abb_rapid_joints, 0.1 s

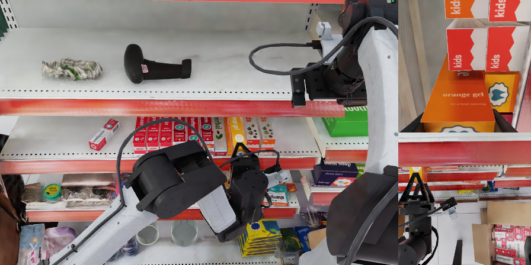R joints -12 77 98 -84 -5 -10, 274 -272 307, 47 -1 -88, -1 -100 1, 97. L joints -62 146 73 73 -62 91, 379 -158 54, 100 1 0, 0 1 -100, 44. Camera -223 -16 702, 72 -4 -69, -4 -100 2
T_ROB_R: MoveAbsJ [-11.9,76.7,97.8,-83.8,-5.2,-10.4], vmax, fine, tool0;
T_ROB_R: g_MoveTo 97.4;
T_ROB_L: MoveAbsJ [-61.7,145.6,72.9,72.8,-61.9,91.0], vmax, fine, tool0;
T_ROB_L: g_MoveTo 44.3;

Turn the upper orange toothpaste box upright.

T_ROB_R: g_MoveTo 97.7;
T_ROB_L: g_MoveTo 33.9;
